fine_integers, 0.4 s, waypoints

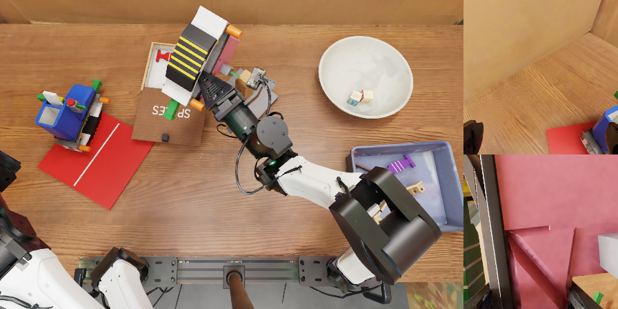R 385 71 288, 73 65 22, 42 -17 -89, 46. L 190 477 324, 58 69 -43, 77 -64 0, 80. Camera 55 23 816, 30 -1 -95, 0 -100 1
38503,7052,28753,-13970,3039,-10599,4576,18990,47731,32396,-21083,-9948,-13361,7978

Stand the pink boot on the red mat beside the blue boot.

36462,11517,28728,-13680,-1014,-12881,38,18937,47719,32444,-21069,-9934,-13366,8012
